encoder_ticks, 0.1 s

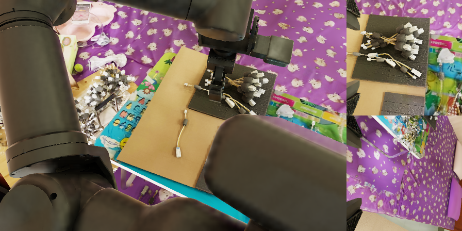R joints 48 -30 -85 -147 -51 64 55, 265 -424 158, 72 36 -60, 42 -91 -3, 82. L joints 54 139 66 -117 71 74 -19, 485 200 117, 34 6 -94, -92 -18 -34, 81. Camera -73 44 722, 54 28 -80, 46 -89 0
2596,1702,1076,371,1471,2776,2673,82,2658,3630,2799,719,2852,2890,1837,81

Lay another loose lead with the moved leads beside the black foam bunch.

2596,1702,1076,371,1471,2776,2673,82,2630,3639,2777,721,2864,2879,1830,82
